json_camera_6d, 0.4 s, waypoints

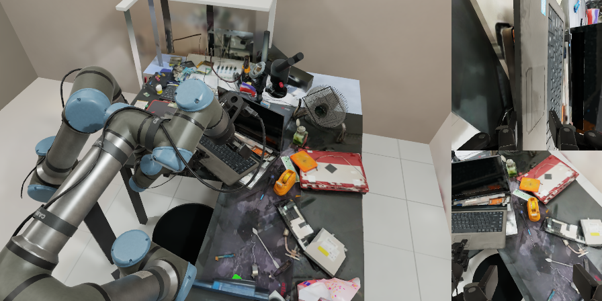R 30 -7 937, 35 35 87, 69 54 -49, 88. L -93 44 1396, 58 -4 81, 41 -85 -33, 40. Camera 1112, 0 -68 -73
{"right": {"position": [0.030, -0.007, 0.937], "rotation": [0.640, -0.766, 0.056, 0.686, 0.538, -0.490], "gripper": 0.088}, "left": {"position": [-0.093, 0.044, 1.396], "rotation": [-0.702, -0.527, 0.479, 0.409, -0.849, -0.334], "gripper": 0.040}}

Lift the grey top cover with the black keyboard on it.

{"right": {"position": [0.030, -0.007, 0.937], "rotation": [0.640, -0.766, 0.056, 0.686, 0.538, -0.490], "gripper": 0.088}, "left": {"position": [-0.085, -0.002, 1.360], "rotation": [-0.702, -0.527, 0.479, 0.409, -0.849, -0.334], "gripper": 0.024}}
